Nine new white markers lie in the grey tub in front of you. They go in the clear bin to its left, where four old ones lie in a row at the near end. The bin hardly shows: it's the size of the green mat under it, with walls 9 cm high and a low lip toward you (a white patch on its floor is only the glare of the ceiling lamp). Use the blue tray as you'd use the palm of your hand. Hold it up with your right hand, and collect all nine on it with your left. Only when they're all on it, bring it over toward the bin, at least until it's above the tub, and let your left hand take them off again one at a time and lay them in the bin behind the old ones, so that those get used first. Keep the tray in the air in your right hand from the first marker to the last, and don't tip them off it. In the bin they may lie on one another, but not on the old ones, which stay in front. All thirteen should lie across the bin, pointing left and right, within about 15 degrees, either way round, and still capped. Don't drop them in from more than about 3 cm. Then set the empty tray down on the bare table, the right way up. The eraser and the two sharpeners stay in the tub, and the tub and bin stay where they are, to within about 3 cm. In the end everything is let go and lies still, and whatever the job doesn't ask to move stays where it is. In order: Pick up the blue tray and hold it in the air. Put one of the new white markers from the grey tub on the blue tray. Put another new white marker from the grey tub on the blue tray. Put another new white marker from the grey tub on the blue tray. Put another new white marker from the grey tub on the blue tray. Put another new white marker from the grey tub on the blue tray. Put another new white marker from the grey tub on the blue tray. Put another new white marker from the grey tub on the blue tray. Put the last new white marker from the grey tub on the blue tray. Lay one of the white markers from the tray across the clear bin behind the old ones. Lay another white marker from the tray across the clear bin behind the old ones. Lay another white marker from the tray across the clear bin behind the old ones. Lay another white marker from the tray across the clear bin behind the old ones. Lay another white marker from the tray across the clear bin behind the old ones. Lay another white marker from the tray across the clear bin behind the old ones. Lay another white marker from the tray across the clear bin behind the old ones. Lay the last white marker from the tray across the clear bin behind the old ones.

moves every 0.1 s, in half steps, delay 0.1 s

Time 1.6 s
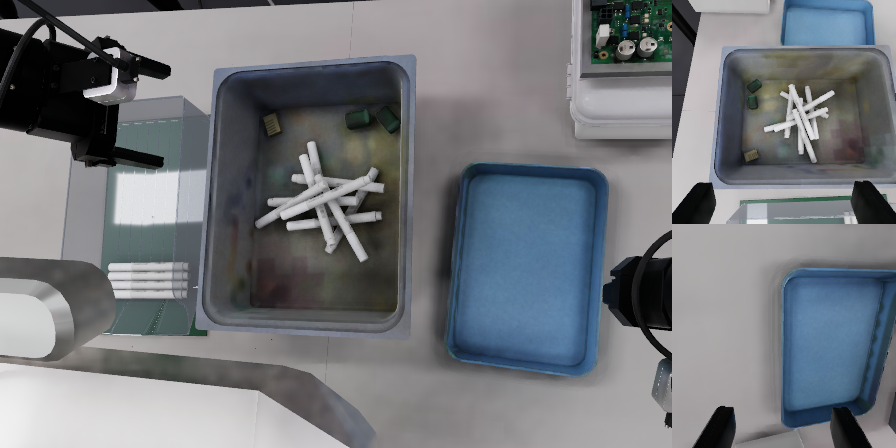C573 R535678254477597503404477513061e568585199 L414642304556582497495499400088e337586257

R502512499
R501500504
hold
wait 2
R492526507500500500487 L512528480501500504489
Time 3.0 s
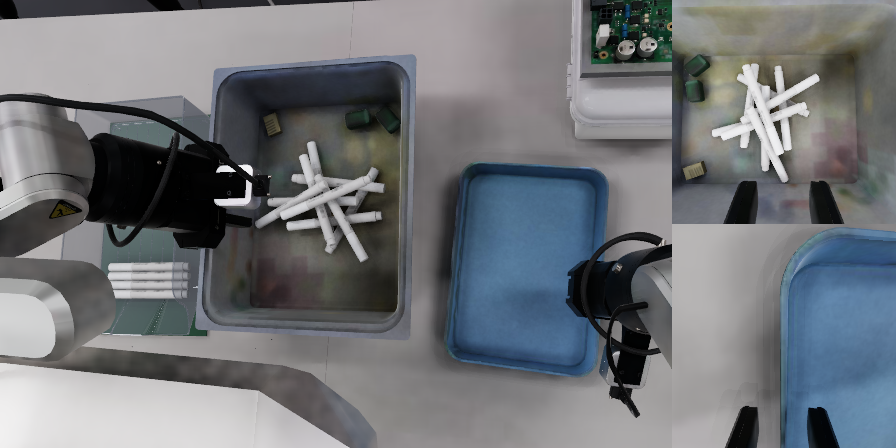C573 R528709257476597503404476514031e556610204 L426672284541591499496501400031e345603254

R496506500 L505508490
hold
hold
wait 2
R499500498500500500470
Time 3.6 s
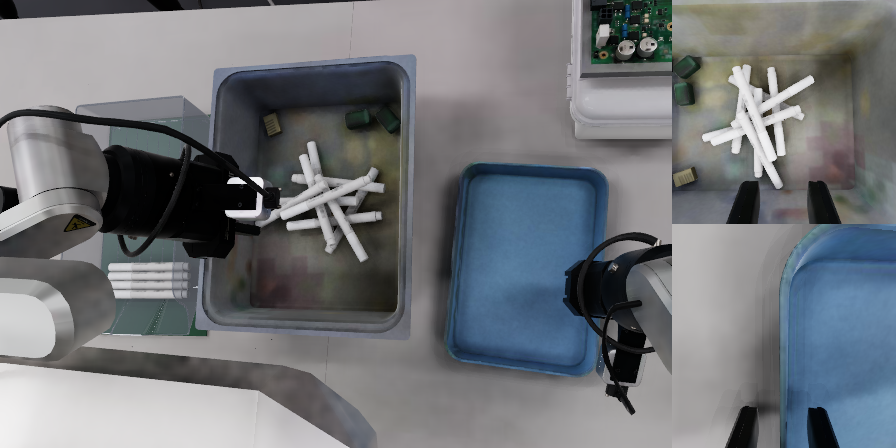C573 R528710257477597503404476514031e555611205 L427674282541591499496501400030e346605253

R500500500500500500470
R500500500500500500484
hold
hold
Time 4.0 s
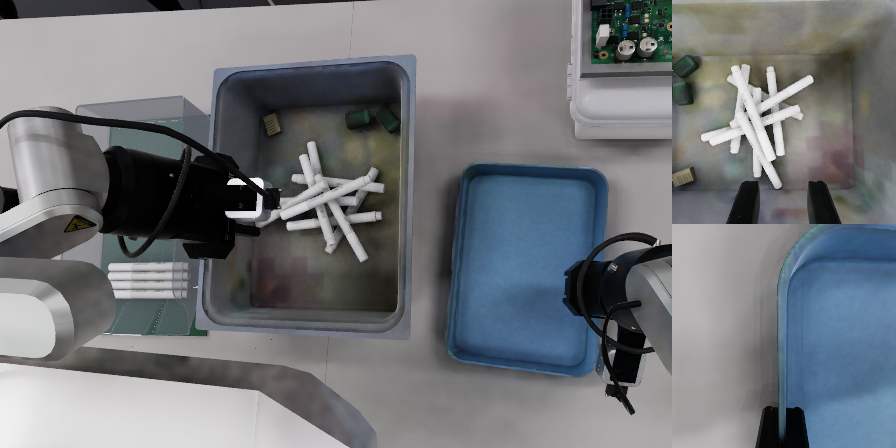C573 R528710257477597503404476514002e555610205 L427674282541591499496500400030e347605253

hold
R500470500 L509504507
R500440500 L520508512
R505406502 L531510520499498498500
R503382501502498499499 L536514522
R503372503502494499499 L531512520501482497500
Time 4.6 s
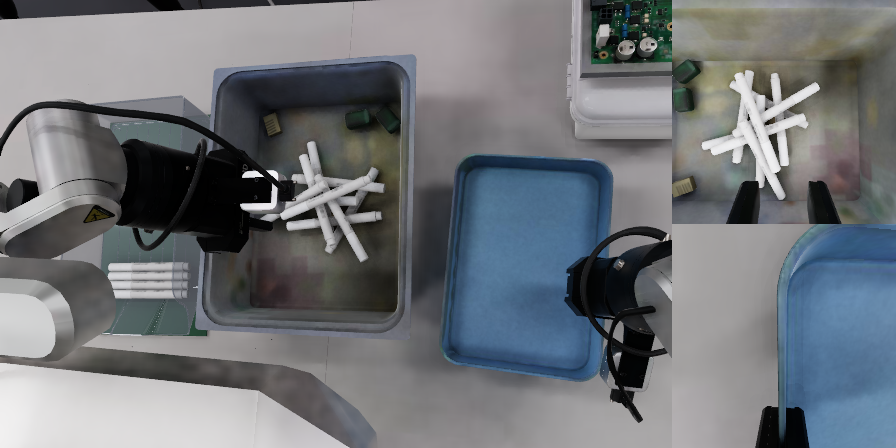C573 R527695257476597503404476514002e561603203 L431676285541591498497499400030e350608254

R501370502500492500499 L525508516502470495500
R500370506500492500499 L521506509501468491500
R499370509499492498499 L520504512501466491500
R490430530501492497499 L523510515502470493500
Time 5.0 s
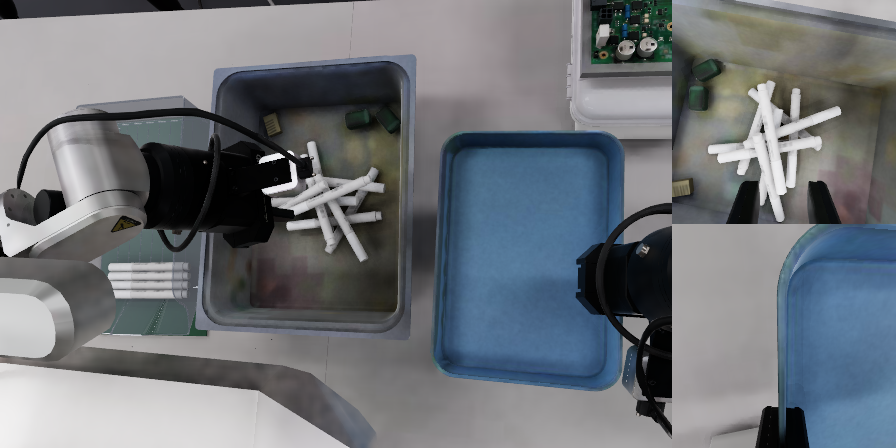C573 R527668258476597501403476509002e569587203 L436679287543590508518500402030e354613252

R480490548502492499499 L530514516502478495500
R479550545 L531518518501488497500
R484588536 L533522519
R481572524e479554529 L526522518
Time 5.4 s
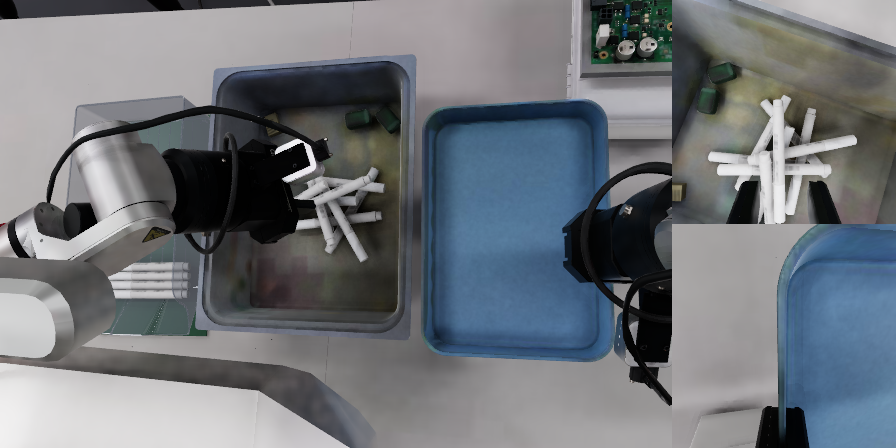C573 R524670266477597501403477505002e569590211 L441683290544589514532499405030e359618249

R482542526e486530531 L518520512
R492518518 L509512507
R496504506 L506500504
L501496504
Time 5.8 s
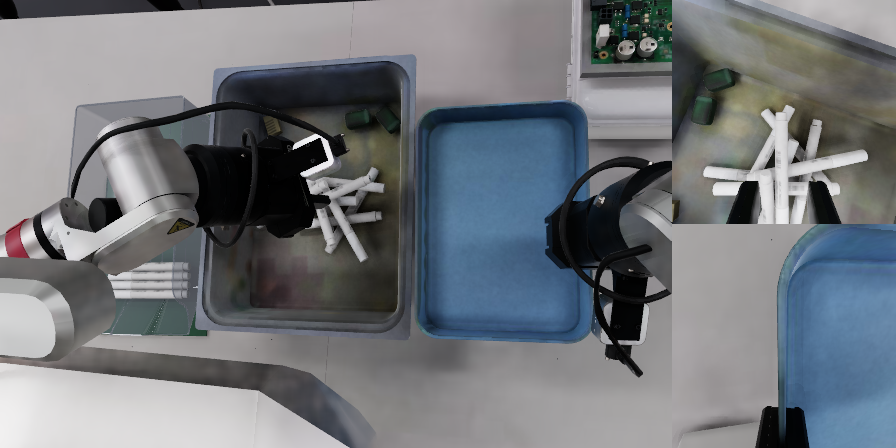C573 R521678269476597501403476505002e566597215 L444686292544589514532499405030e363620250

L501496504
L501498504
L501498504
L501496504
L501498502
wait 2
L515522505
L531546509
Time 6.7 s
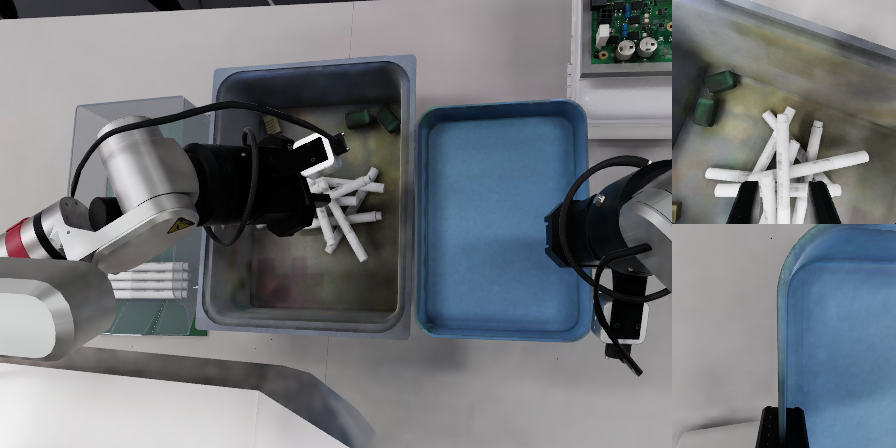C573 R521678269476597501403476505002e566597215 L445687293544588515532500405030e364621250

L528558506
L519558504
L506548500
L503536497
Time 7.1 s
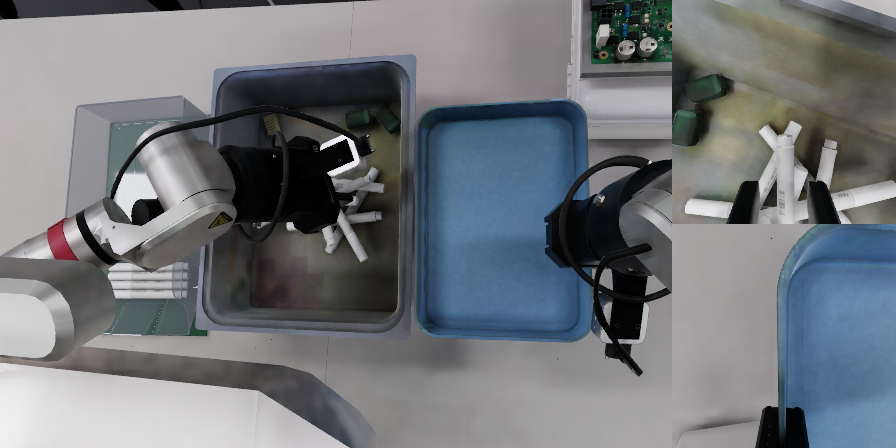C573 R521678269476597501403476505002e566597215 L449698294544588515532500405030e371624251

L502520499498500501479
L504506499498500501479
L502500499500500500489
hold
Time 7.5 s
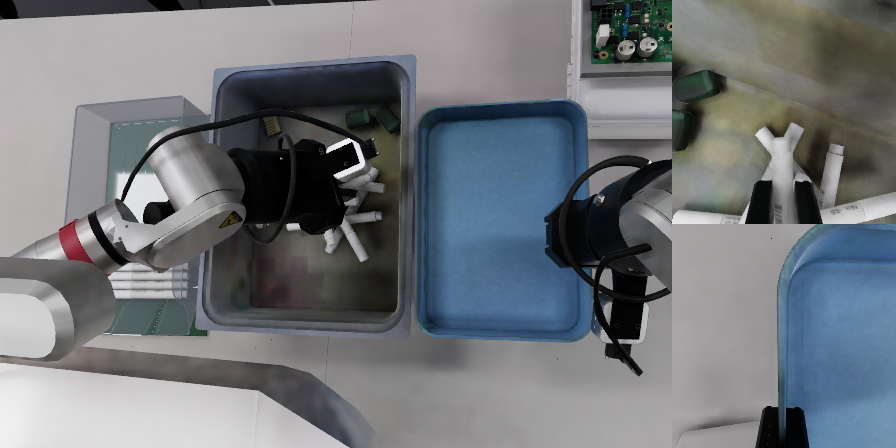C573 R521678269476597501403476505002e566597215 L450701295544588514531500405012e372624251

hold
hold
L501470497500500500505
L503438497
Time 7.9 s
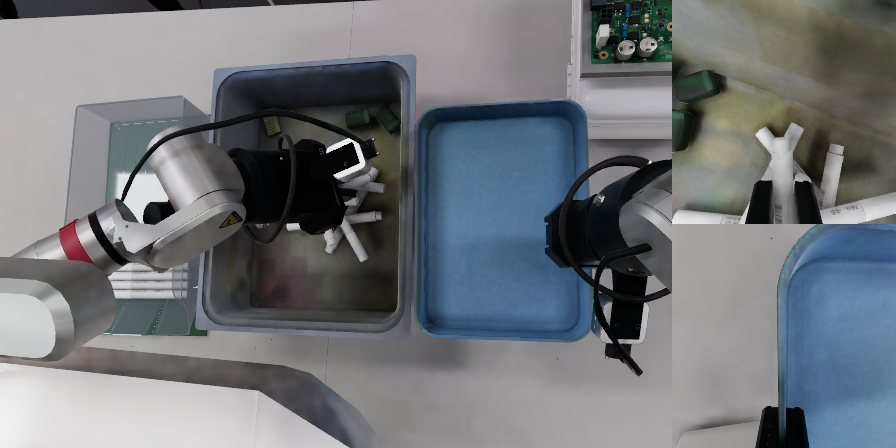C573 R521678269476597501403476505002e566597215 L450700294544589514531499405012e372624251

L520410501501506502500
L532396500501514502500
L559390503501524502500
L569400501500530504500
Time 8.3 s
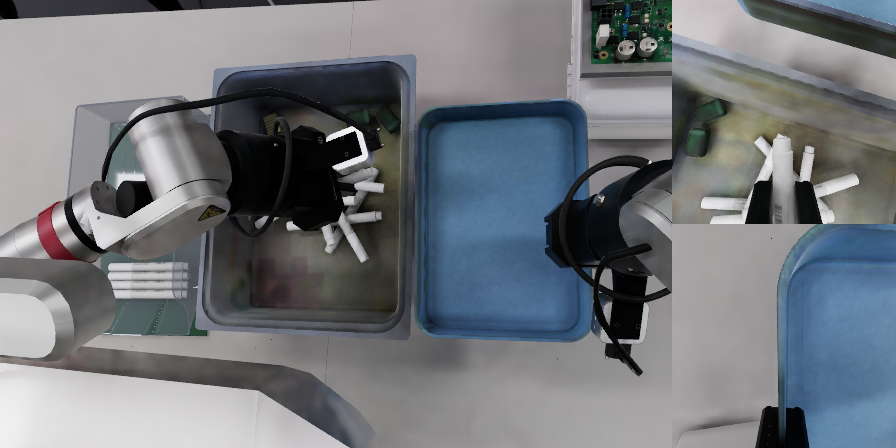C573 R521678269476597501403476505002e566597215 L455682293543590510524499403012e373622256

L587406497501532502500
L591418493501532504500
L598428492501526504500e584446579
L602434493501520502500e586436574
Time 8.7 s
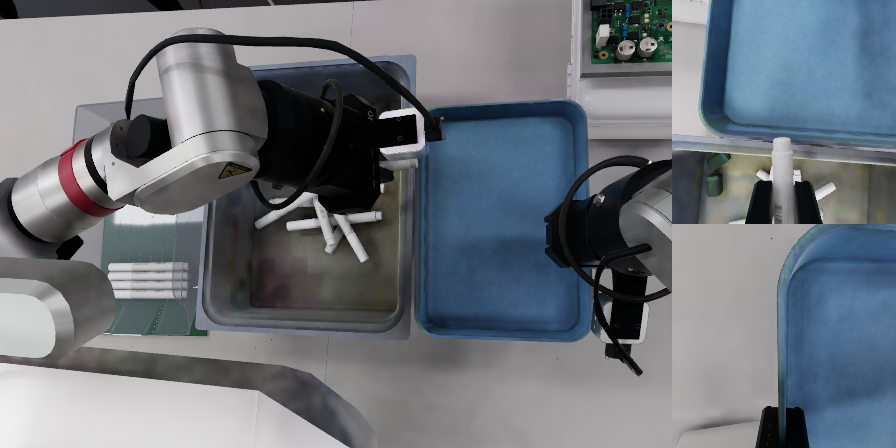C573 R521678269476597501403476505002e566597215 L472664292541591500503499400012e387616270

L584450495503512501500
L569462495
L535482497e531474518
L512494498e508482514
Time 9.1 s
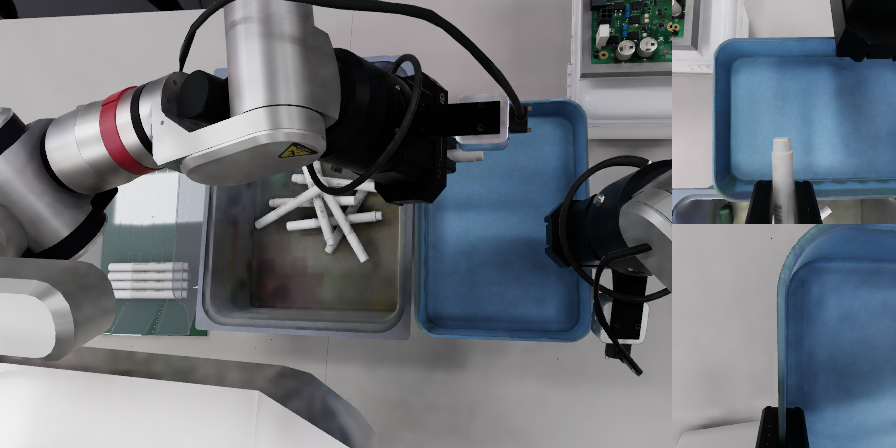C573 R521678269476597501403476505002e566597215 L488654290541591498496499400012e401608279

L497502503
hold
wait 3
L527514515
L552532529
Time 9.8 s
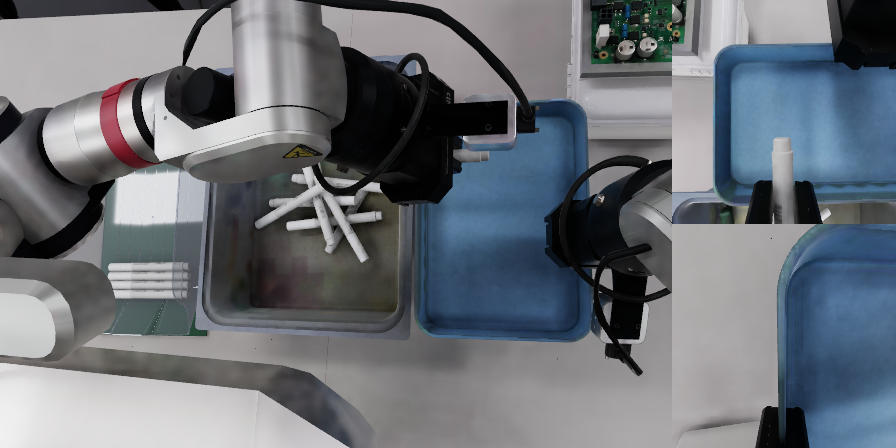C573 R521678269476597501403476505002e566597215 L490655291541591498496500400012e403605280

L570554537
L579570543e597468490
L558576529e587470486
L536574522
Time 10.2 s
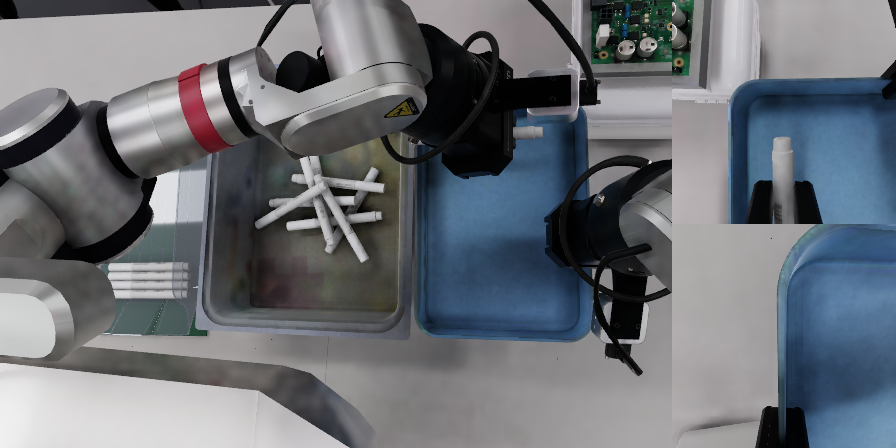C573 R521678269476597501403476505002e566597215 L504667299542591497495499400012e418602279

L516562509
L505544502
L497524503
L494508507504500505500
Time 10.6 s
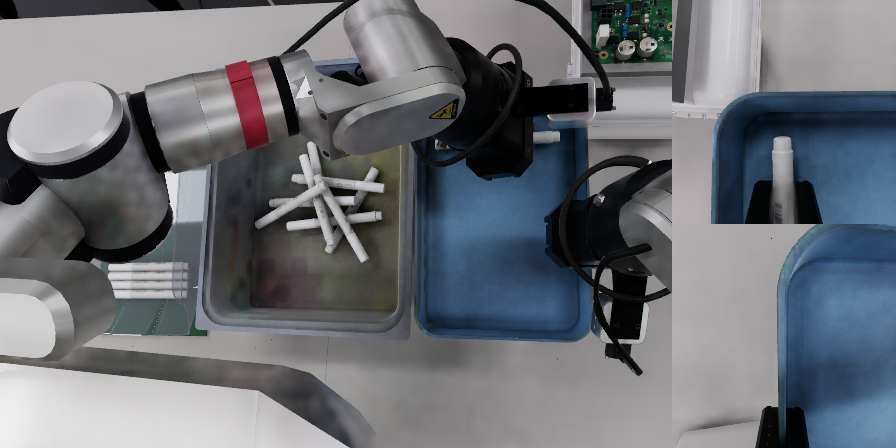C573 R521678269476597501403476505002e566597215 L508678300542591497496499400012e428596277

L500500500
hold
hold
Le497508497
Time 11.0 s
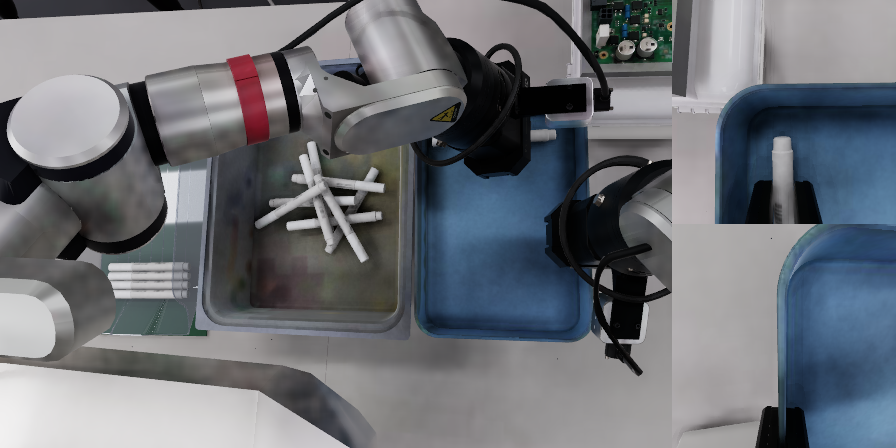C573 R521678269476597501403476505002e566597215 L507679301540591498496500400012e429595278

Le497508497
L500498500500500500514
L500498500500500500509
L496472500
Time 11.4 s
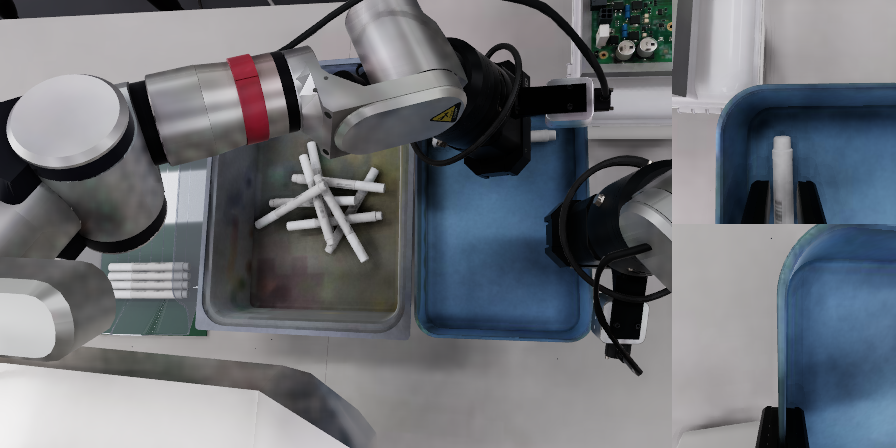C573 R521678269476597501403476505002e566597215 L507678301540591498496500400019e428594279

L493444498
L447442497502498499500
L404452490502494499500
L376480490502490499500
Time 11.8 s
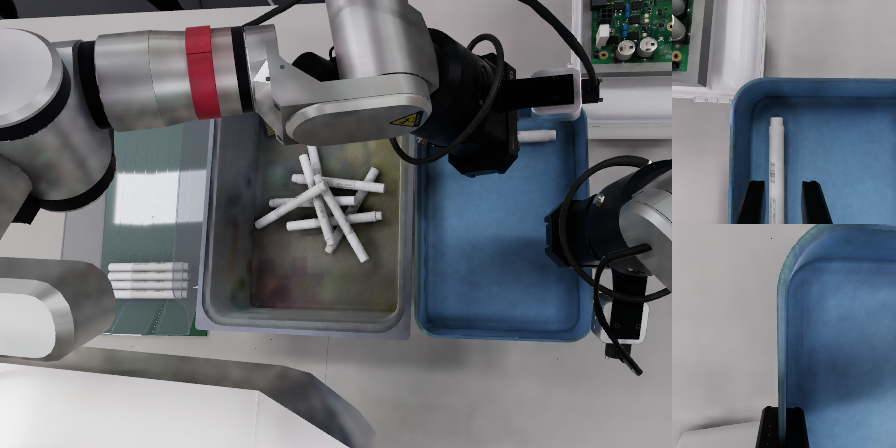C573 R521678269476597501403476505002e566597215 L500669300541591499499499400022e417588286

L376496485500486496500
L371516481499482496500
L373522482499478496500
L374528480499478496505
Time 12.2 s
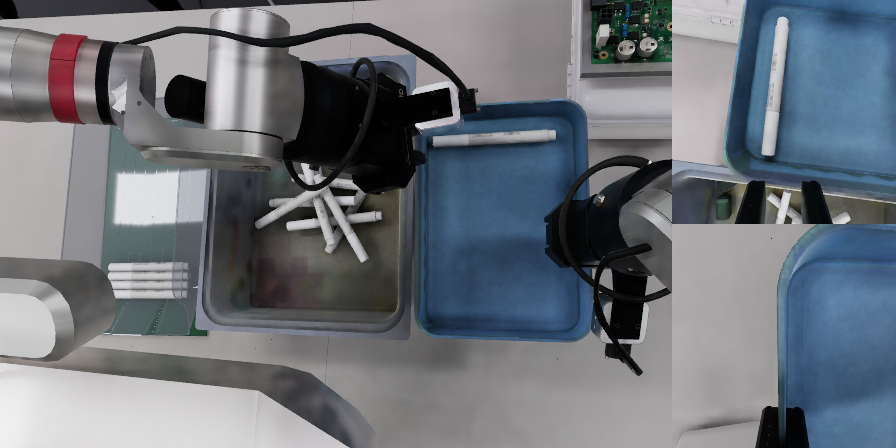C573 R521678269476597501403476505002e566597215 L475668297544590505512500401022e389585291

L376532479500478496505
L376540479500478496505e380530444
L378544478499480496500e386528432
L383548481499482496500
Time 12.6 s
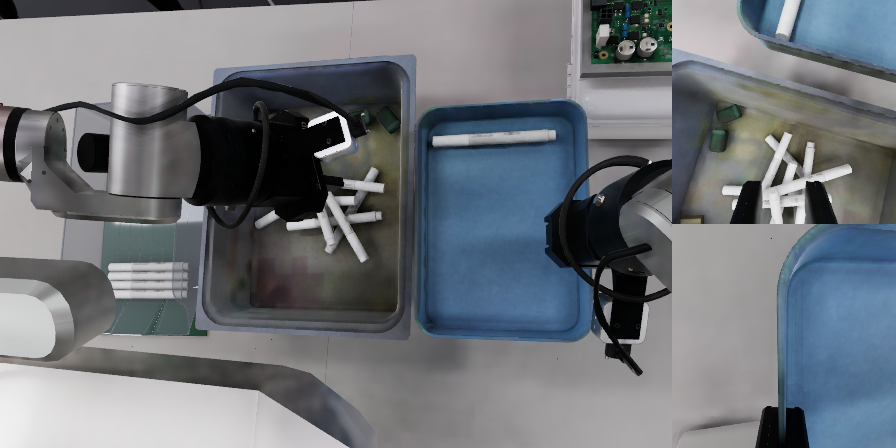C573 R521678269476597501403476505002e566597215 L449675294545588513527500404027e365589283

L388554483499486498500
L415558486500492500500
L438560490
L471534492
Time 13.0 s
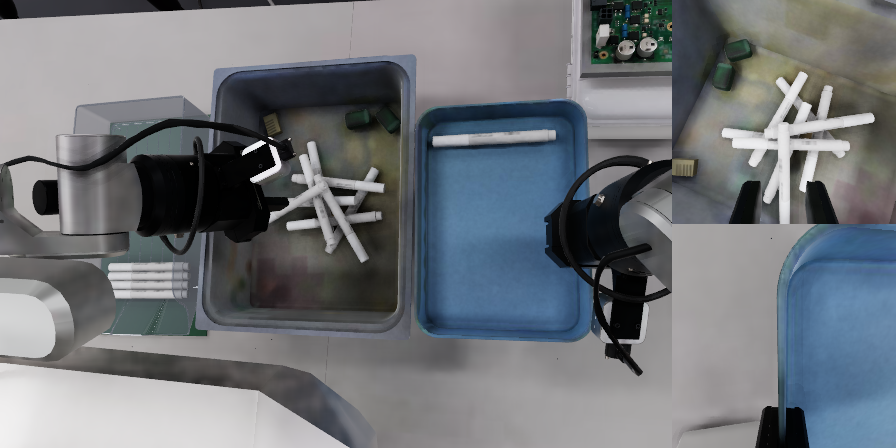C573 R521678269476597501403476505002e566597215 L430686291546587517534500406027e351591272

L488512496
hold
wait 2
L513526501
L528550506
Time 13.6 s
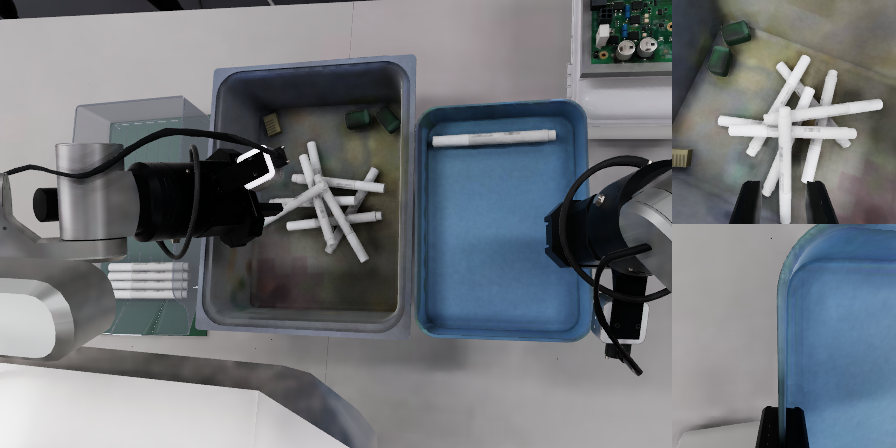C573 R521678269476597501403476505002e566597215 L427690291545587517535500406027e351593271

L527558504498502501500
L515560501
L506548500
L503538497
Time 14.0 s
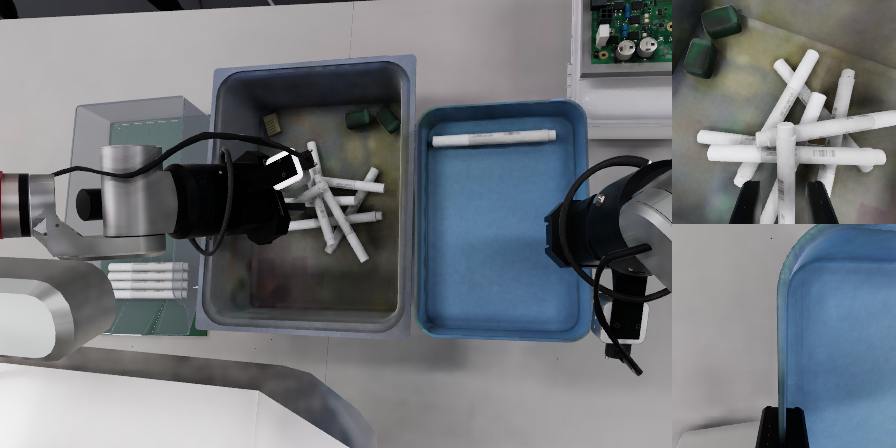C573 R521678269476597501403476505002e566597215 L432701292545588516534500406027e358601272

L501520497500500500481
L501506497498500501481
L501500497498500501490
Le498504494
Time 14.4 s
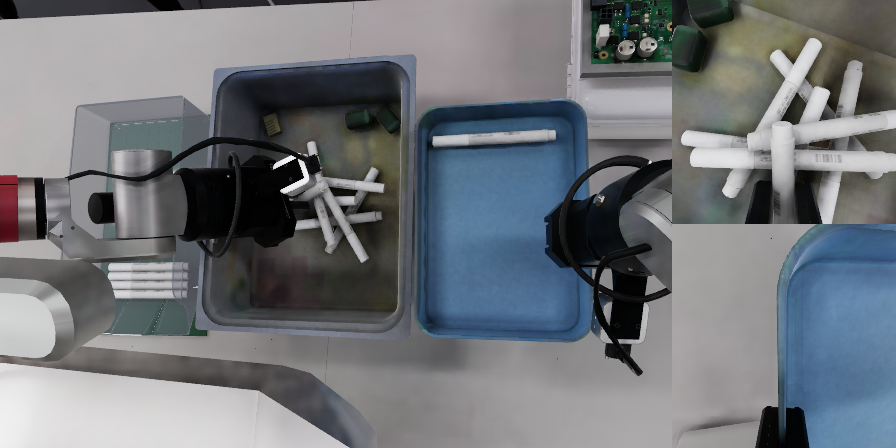C573 R521678269476597501403476505002e566597215 L432705292545588516534499406012e360603271

hold
hold
L500500500500500500505
hold
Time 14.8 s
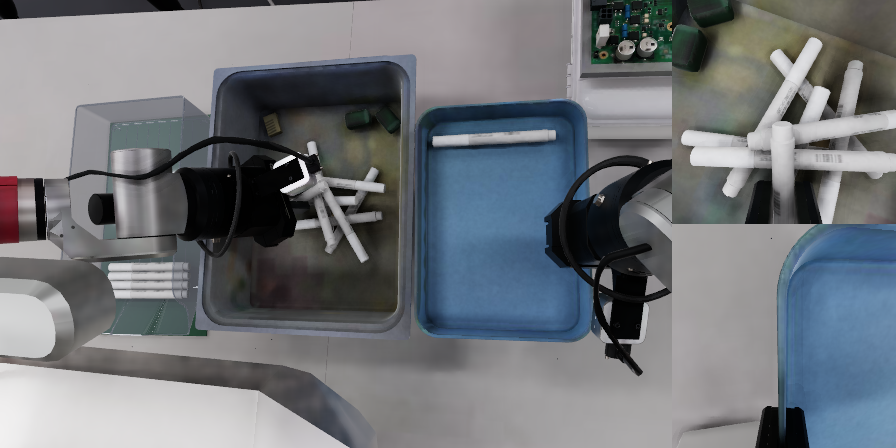C573 R521678269476597501403476505002e566597215 L432705292545588516534499406012e360603271

hold
L506462500
L513424501
L549400509500506500500
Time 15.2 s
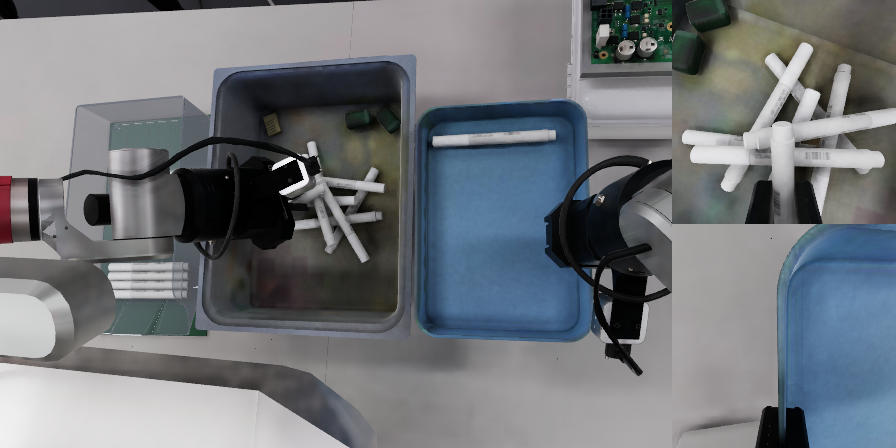C573 R521678269476597501403476505002e566597215 L433700291545588515534499406012e360601272

L578392508500510504500
L603396505500516506500e554476550
L612406506500520506500e576482552
L620414505498522507500
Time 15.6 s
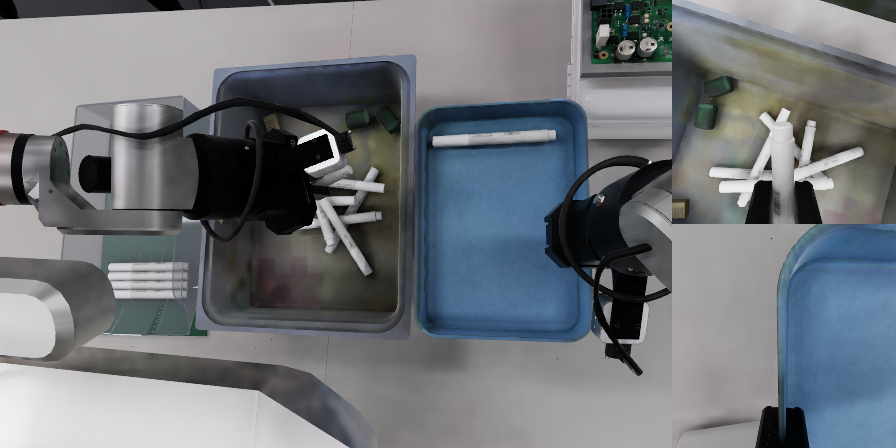C573 R521678269476597501403476505002e566597215 L448680292541591510526499403012e367594281

L624420506500524511500
L630432508502524510500
L633442506502524510500e638484520
L635464506499520509500e645494498
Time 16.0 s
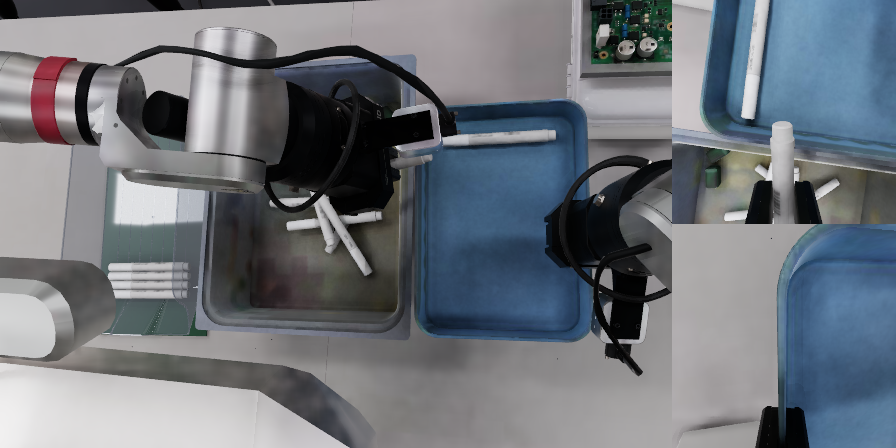C573 R521678269476597501403476505002e566597215 L474665292534594503509500400012e391589290

L638480502498518507500
L612520502500514506509
L588550500501508504500
L545568500
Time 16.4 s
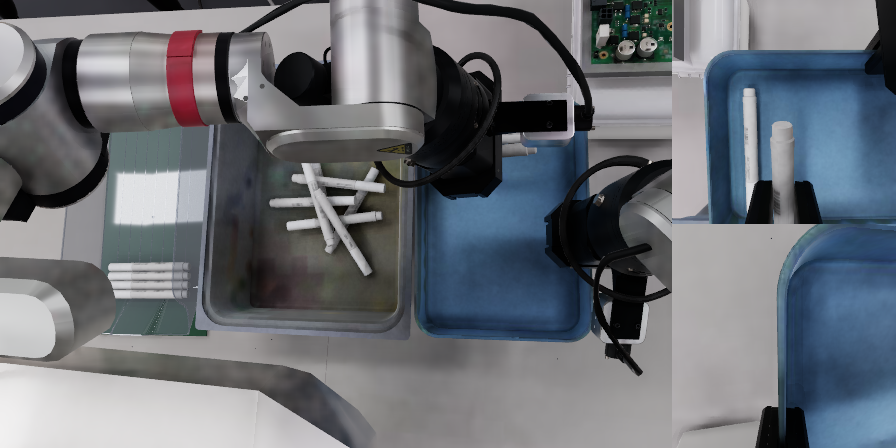C573 R521678269476597501403476505002e566597215 L499665293529596499497500400012e419589285

L518568497
L502558499
L504544499
L502524499
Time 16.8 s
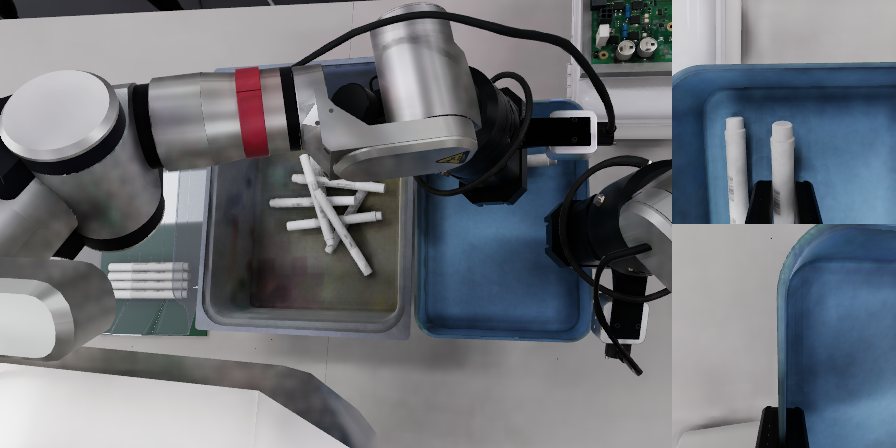C573 R521678269476597501403476505002e566597215 L504678293529596498496499400012e428594279

L498506505
L501498504
hold
Le497508497
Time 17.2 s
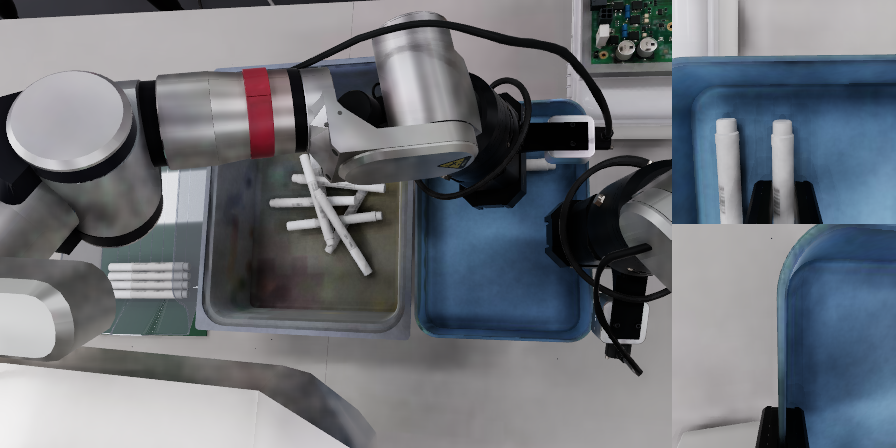C573 R521678269476597501403476505002e566597215 L503680293529596499496500400012e429593278

Le497510497
Le497510497
L501498502500500500514
L501498502500500500508
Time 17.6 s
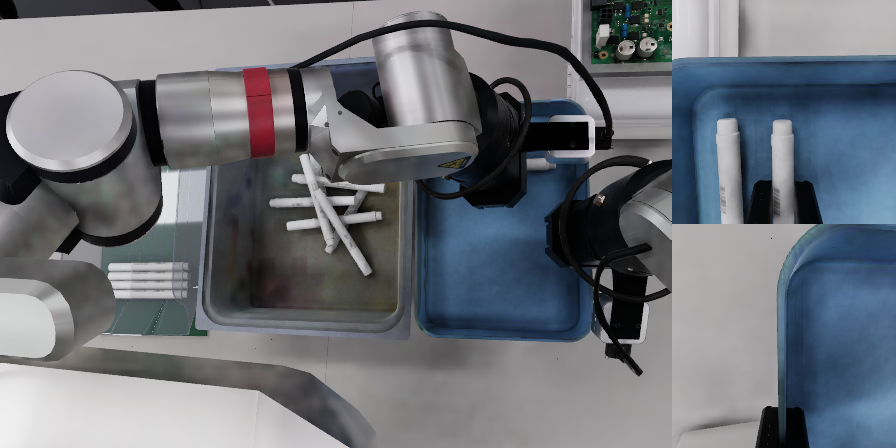C573 R521678269476597501403476505002e566597215 L503680293529596499496500400015e429592279

L491470504
L481442505
L431444520500518500500
L389456528500536500500
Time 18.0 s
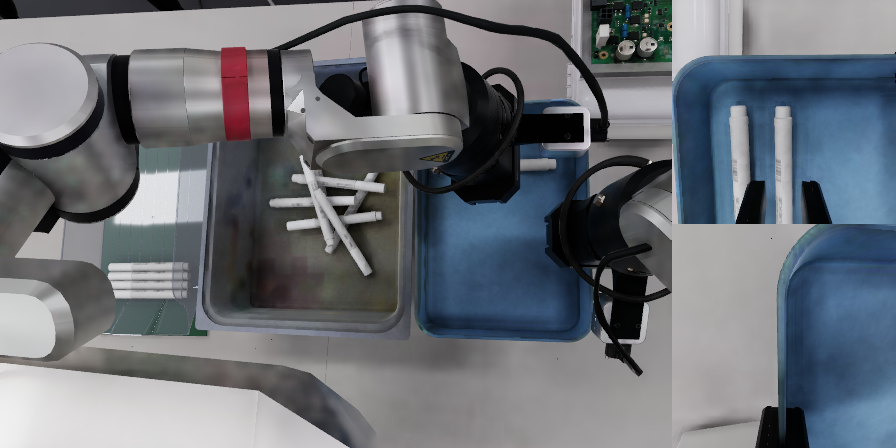C573 R521678269476597501403476505002e566597215 L500672293529596497493499400021e423589283

L364478535501552502500
L365492528500568500500
L369504527498572501504
L373512527498574501500
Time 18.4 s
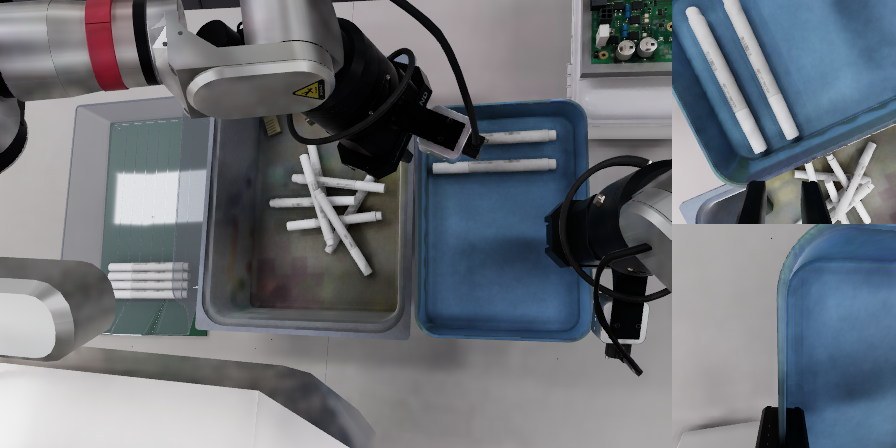C573 R521678269476597501403476505002e566597215 L473668300525596486449501414022e401584292

L373526527498574501505
L370536529498572501500
L379556525498560501500
L387574524499548503500
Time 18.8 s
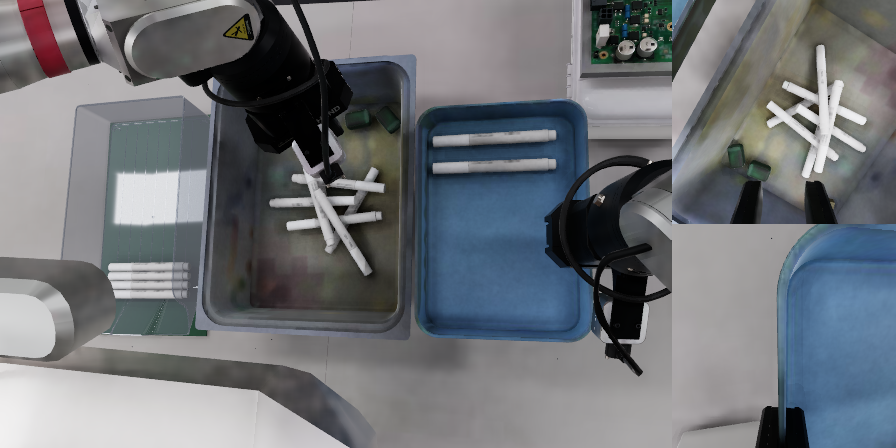C573 R521678269476597501403476505002e566597215 L447674306514596475411501455026e389586291

L423584511499524503500
L458584503
L484550498
L492516497
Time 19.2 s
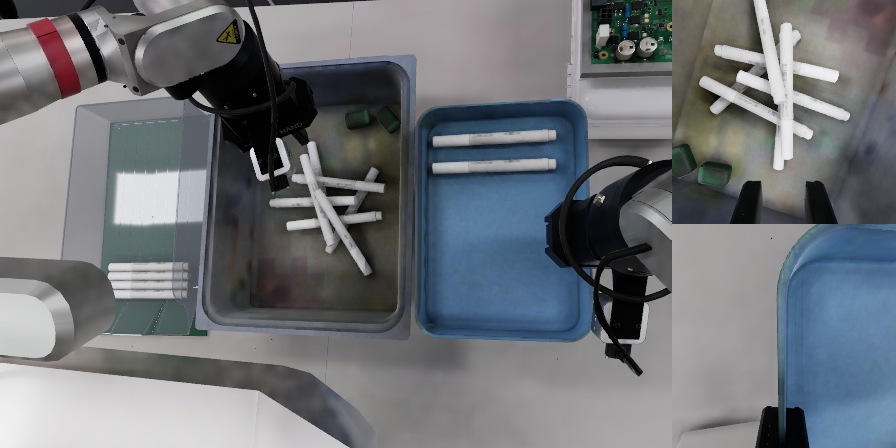C573 R521678269476597501403476505002e566597215 L434689309509596473405500470026e388593288

hold
hold
L513512463501496502500
L530522426503490501500
L532536411505480502505
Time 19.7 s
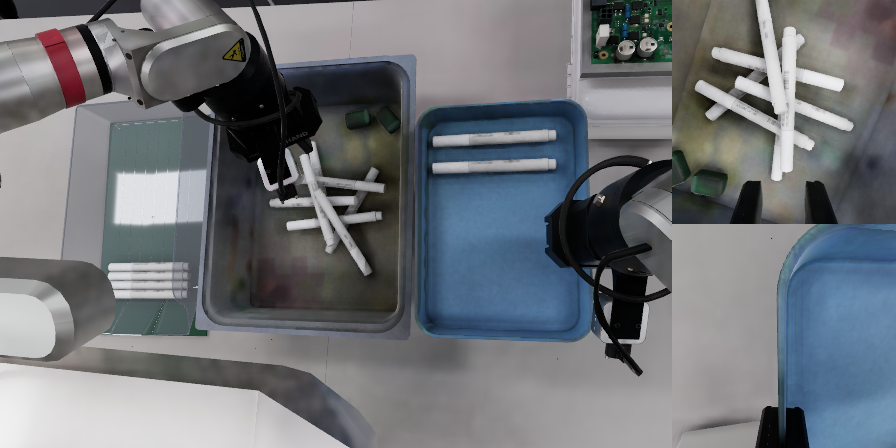C573 R521678269476597501403476505002e566597215 L436691304509596474406500466026e388595287

L529546418510468505505
L516552447505482502500
L504552477
L497530497499500503478
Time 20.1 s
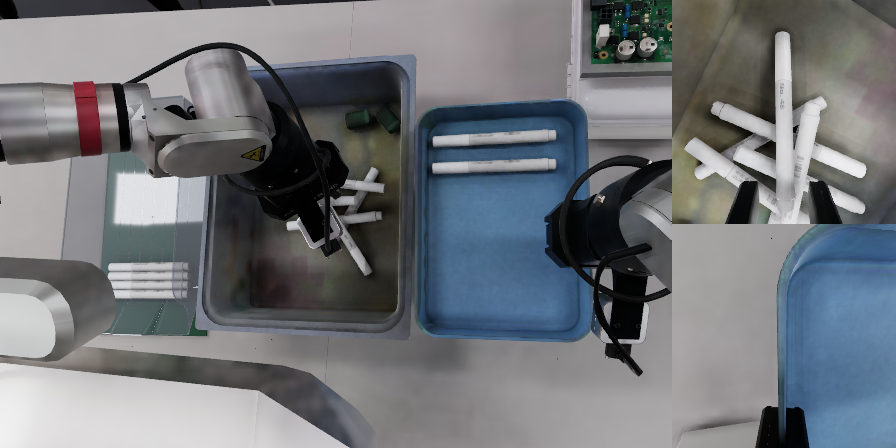C573 R521678269476597501403476505002e566597215 L441701291511597481412501453031e387599285

L498510494498500501478
L499502496500500500488
L497502499500500500495
L497502499500500500495
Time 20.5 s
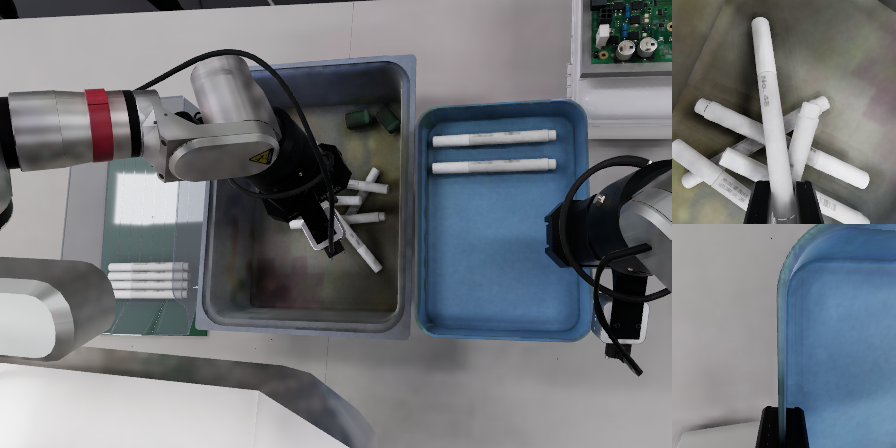C573 R521678269476597501403476505002e566597215 L441703291511597480412500453014e389601284

L497500499498500501495
hold
hold
hold
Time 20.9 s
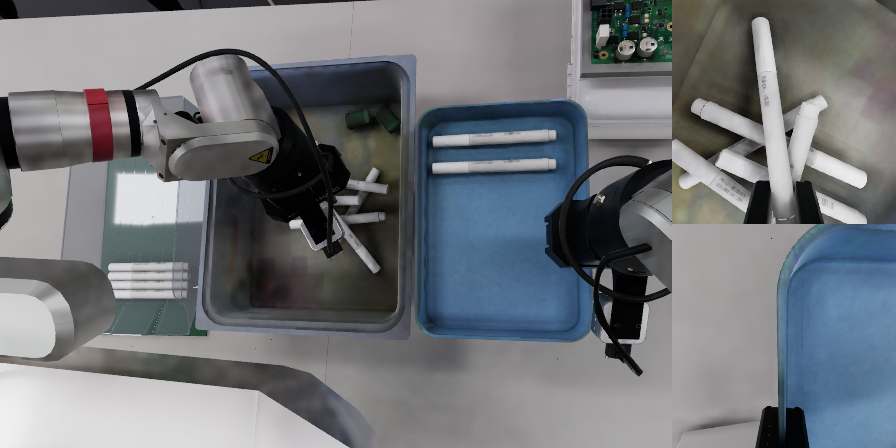C573 R521678269476597501403476505002e566597215 L441703291511597480412500453014e388600284

hold
L502462499
L502424499
L512386504501486497490
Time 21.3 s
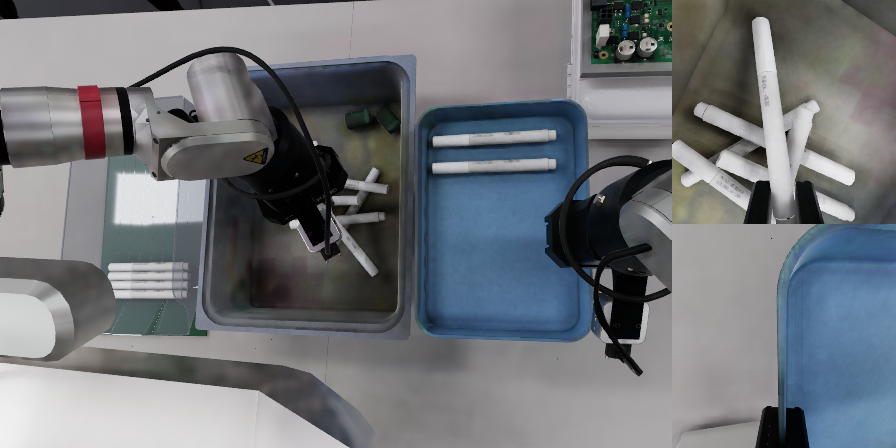C573 R521678269476597501403476505002e566597215 L441699290510597479412499452014e386597285

L517368500499472496490
L532364494495460493504
L546368485493448492500
L570388471494444490500e487472505
